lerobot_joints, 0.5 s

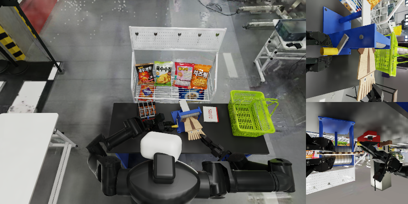R joints 1 -94 61 -114 34 0 -58, 334 -276 166, 73 68 -3, 3 1 100, 12. L joints -37 37 -60 -110 38 36 -19, 424 -101 107, 24 -82 -52, -96 -27 -1, 20. Camera -124 31 1322, 53 2 -85, 3 -100 -1
{"right_j1.pos": 1.1, "right_j2.pos": -94.3, "right_j3.pos": 60.5, "right_j4.pos": -114.1, "right_j5.pos": 34.1, "right_j6.pos": -0.5, "right_j7.pos": -58.4, "right_grip.pos": 13, "left_j1.pos": -37.5, "left_j2.pos": 37.3, "left_j3.pos": -59.6, "left_j4.pos": -109.8, "left_j5.pos": 38.5, "left_j6.pos": 36.4, "left_j7.pos": -18.5, "left_grip.pos": 21}

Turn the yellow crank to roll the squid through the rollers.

{"right_j1.pos": -1.0, "right_j2.pos": -91.1, "right_j3.pos": 58.0, "right_j4.pos": -111.7, "right_j5.pos": 34.0, "right_j6.pos": -2.7, "right_j7.pos": -54.5, "right_grip.pos": 16, "left_j1.pos": -39.2, "left_j2.pos": 38.0, "left_j3.pos": -54.4, "left_j4.pos": -117.8, "left_j5.pos": 43.8, "left_j6.pos": 46.0, "left_j7.pos": -16.9, "left_grip.pos": 0}
